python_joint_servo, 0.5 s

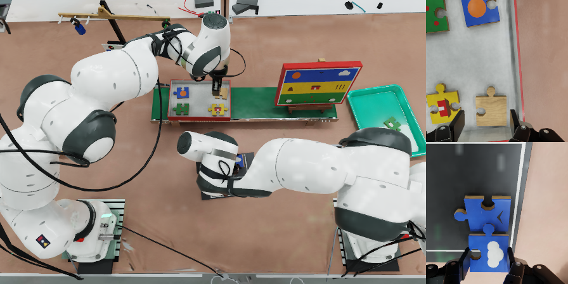R joints 86 41 -18 -99 -2 110 -24, 220 -42 38, 5 -50 -86, 100 10 0, 51. L joints -44 36 0 -88 -1 125 -126, 509 33 134, 0 0 -100, 99 -12 0, 62. Camera -39 29 1042, 32 3 -95, -1 -100 -3
right.servo_j([1.508, 0.712, -0.314, -1.731, -0.044, 1.918, -0.417])
right.gripper.move(0.051)
left.servo_j([-0.760, 0.631, -0.002, -1.529, -0.026, 2.180, -2.192])
left.gripper.move(0.062)

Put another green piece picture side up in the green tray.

right.servo_j([1.506, 0.686, -0.314, -1.775, -0.039, 1.969, -0.418])
right.gripper.move(0.011)
left.gripper.move(0.061)
